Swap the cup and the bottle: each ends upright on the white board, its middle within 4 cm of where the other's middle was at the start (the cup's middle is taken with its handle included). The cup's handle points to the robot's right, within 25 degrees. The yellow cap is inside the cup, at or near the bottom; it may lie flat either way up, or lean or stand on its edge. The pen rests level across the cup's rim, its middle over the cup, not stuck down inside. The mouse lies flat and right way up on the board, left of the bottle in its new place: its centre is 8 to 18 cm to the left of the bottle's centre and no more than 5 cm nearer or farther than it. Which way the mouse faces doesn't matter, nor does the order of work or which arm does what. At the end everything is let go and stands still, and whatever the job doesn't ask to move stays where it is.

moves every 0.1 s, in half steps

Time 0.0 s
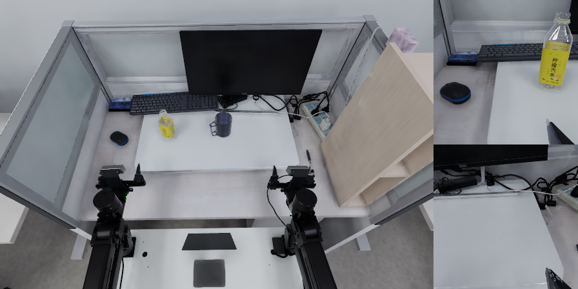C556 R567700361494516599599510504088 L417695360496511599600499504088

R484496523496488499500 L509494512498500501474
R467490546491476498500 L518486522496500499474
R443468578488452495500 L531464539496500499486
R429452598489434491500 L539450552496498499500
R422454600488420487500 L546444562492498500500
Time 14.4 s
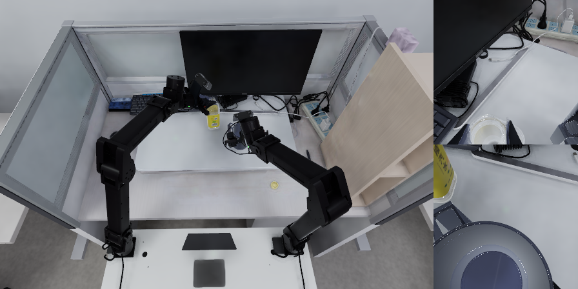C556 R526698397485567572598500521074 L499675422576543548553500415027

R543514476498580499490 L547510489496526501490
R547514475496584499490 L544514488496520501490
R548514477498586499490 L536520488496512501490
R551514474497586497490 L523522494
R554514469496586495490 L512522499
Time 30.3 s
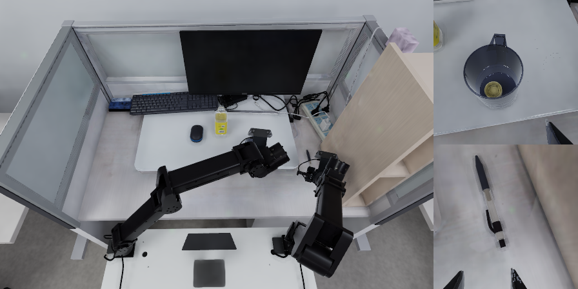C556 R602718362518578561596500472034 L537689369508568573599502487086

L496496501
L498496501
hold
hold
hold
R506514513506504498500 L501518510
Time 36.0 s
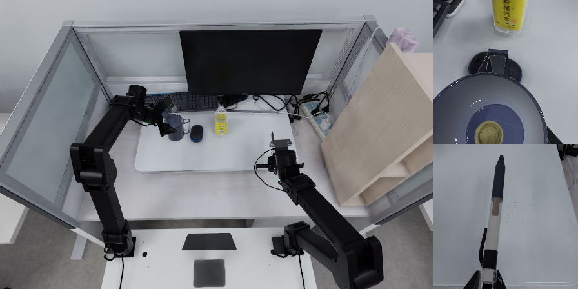C556 R557704373496562578600500505010 L456694407565572524534501406075

R418480497498476499491 L434554532496552486490
R417482500498476499491 L467550515496536485490
R418482502499476498491 L493544498495520483490
R419482501500476500491 L514524492497510482490
R418480504500476500491 L519512495497506482490
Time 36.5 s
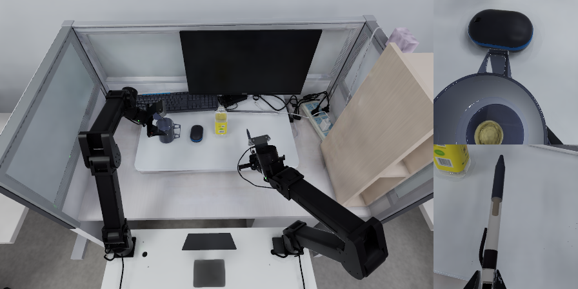C556 R536699373480562576597500526010 L446706411568573512517501401075

R416482504500474500491 L519510495497504482490
R412484503500474500491 L516514491495502483490
R410484506500474500491 L514514490494502485514
R411480510502472499491 L509512489494502491513
R412482512502472499491 L509512489492502494511
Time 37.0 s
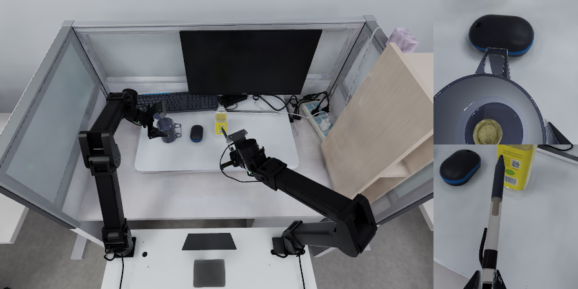C556 R515695375465563569589500545010 L447707412570570513516501401085

R410482512502472499491 L510506491494502491500
R408484513502474501491 L494486493493500489500
R411484514502476501491 L478464496493498489500
R412488518502476501491 L462442492494490491500
R412488520502476499491 L455432485494484491500
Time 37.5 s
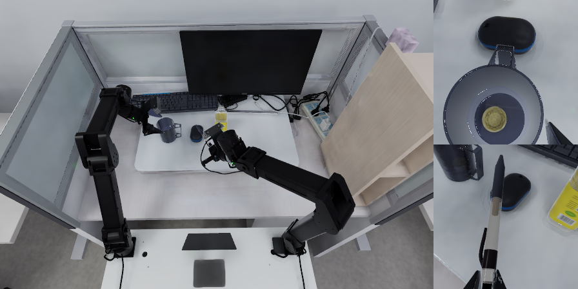C556 R494692378453563562579500561010 L442700412570570515520501402086

R411492522502478499491 L452426478493480489500
R413494522500478500491 L452422476495478489500
R423500521500482500491 L462438473498458486500
R433500520500484500491 L469452471499438482500
R448502516499488498491 L472458483505434482500
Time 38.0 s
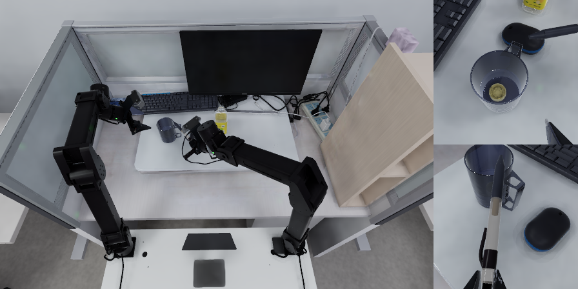C556 R476691384445563555571501571010 L430686406564567537550500413086

R462502512499490498491 L470464489506438484500
R481502505499494498491 L480482495501460489500
R492502500 L492492502500482492500
L502504501498496492500
L504504499496502495500
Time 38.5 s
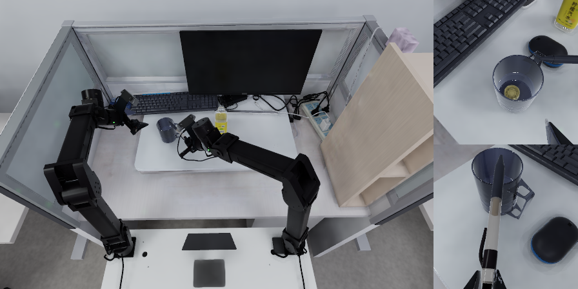C556 R472692385444563553569500572010 L427682405556563553569500427086

L504502499
L506502498
L506506498498502494500
L505504496
hold
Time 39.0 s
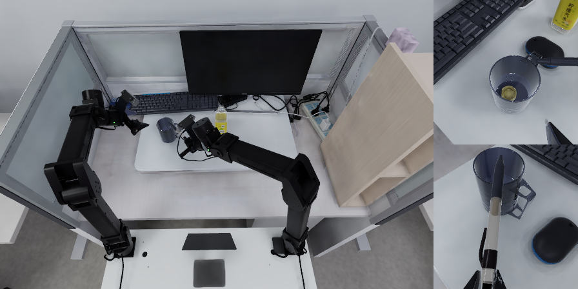C556 R472692385443563553568500573010 L427682404558563552568498427086

hold
hold
hold
R484502517
R466502534
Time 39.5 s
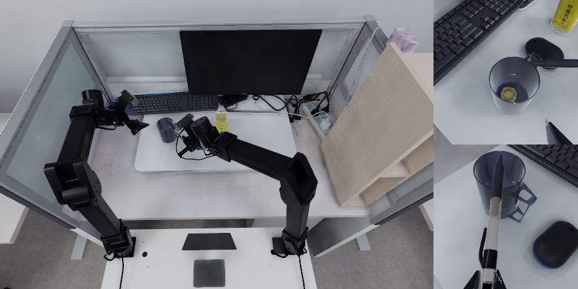C556 R470692387443563553568500573010 L428682404558562552568498427086

R443504557497500497491
R431506573496500495491
R442512561496500495491
R459518547495502495491
R478518527
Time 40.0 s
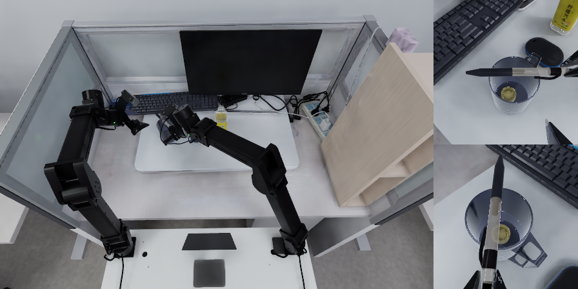C556 R455694400445566551568500574010 L428682404558562552568498427086

R492518515
R500518506
R500516506
R501510504502500501521
R501506504501500502521
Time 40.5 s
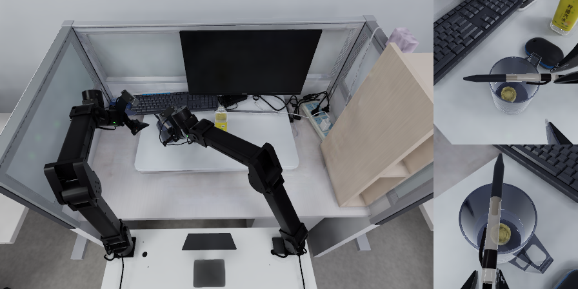C556 R455698401445567551568500573021 L428682404558562552568498427086

R501500504501500502516
R501496504
R501496504
R501496504
R503498503
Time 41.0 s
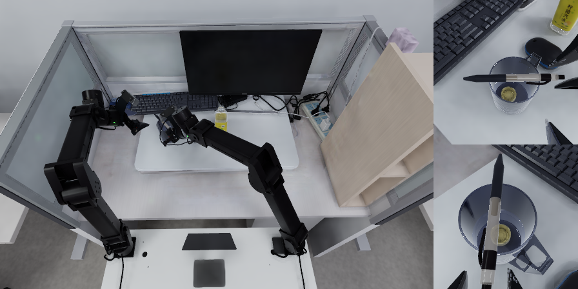C556 R455698402445566551568500574029 L428682404558562552568498427086

hold
hold
hold
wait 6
R506472492
R515446486
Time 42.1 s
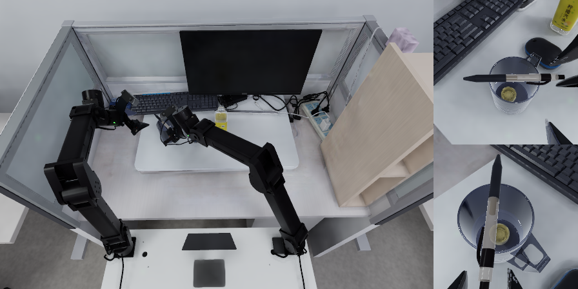C556 R456696401445566551568500573029 L428682404558562552568498427086

R541432460500500500540
R562432439500500500540
R562454439499500498537
R552472448497502497518
R529496471497502497507
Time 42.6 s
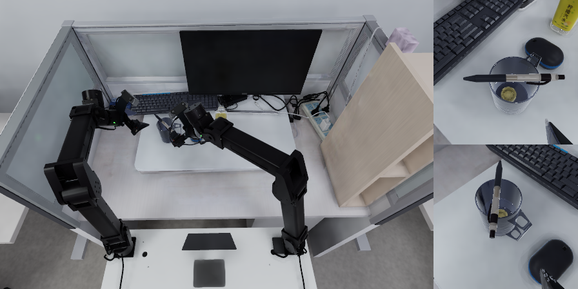C556 R467681390444565551568500574079 L428682404558562552568498427086

R511506489
R502510499
R500508500
R500506500
R500506500
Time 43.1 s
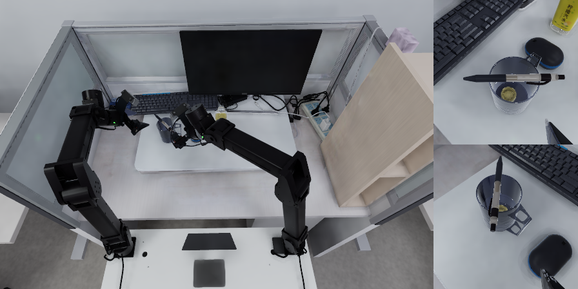C556 R468682389444565551568500574080 L428682404558562552568498427086

R500506500
R500506500
R500504500
hold
hold
hold
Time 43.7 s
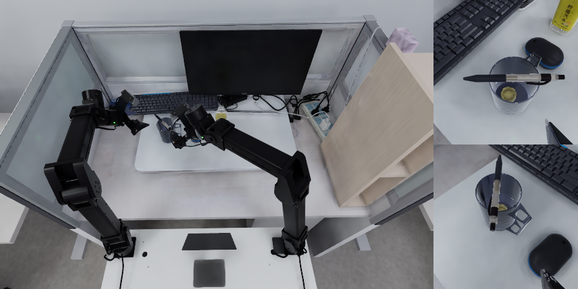C556 R468682389445566551568500573080 L428682404558562552568498427086

hold
hold
hold
hold
hold
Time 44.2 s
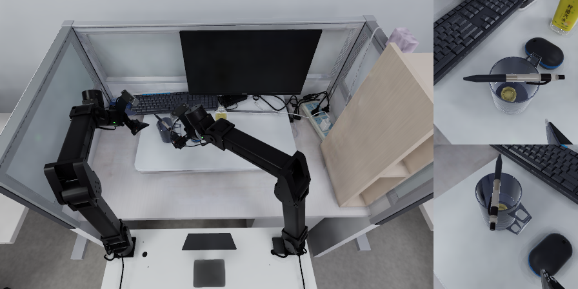C556 R468682389445566551568500573080 L428682404558562552568498427086

hold
hold
hold
hold
hold
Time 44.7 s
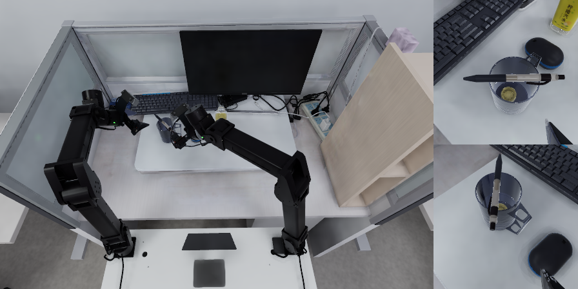C556 R468682389445566551568500573080 L428682404558562552568498427086

done
